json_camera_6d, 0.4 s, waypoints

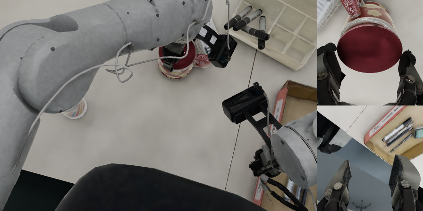R 202 97 717, 1 20 98, 88 -47 9, 59. L 45 -133 959, 0 20 98, -45 88 -17, 84. Camera 1018, 0 -19 -98
{"right": {"position": [0.202, 0.097, 0.717], "rotation": [-0.476, -0.862, 0.177, 0.880, -0.468, 0.088], "gripper": 0.059}, "left": {"position": [0.045, -0.133, 0.959], "rotation": [0.895, 0.437, -0.087, -0.445, 0.878, -0.175], "gripper": 0.084}}

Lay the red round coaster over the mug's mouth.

{"right": {"position": [0.202, 0.096, 0.717], "rotation": [-0.476, -0.862, 0.177, 0.880, -0.468, 0.088], "gripper": 0.060}, "left": {"position": [0.046, -0.134, 0.959], "rotation": [0.895, 0.437, -0.087, -0.445, 0.878, -0.173], "gripper": 0.098}}
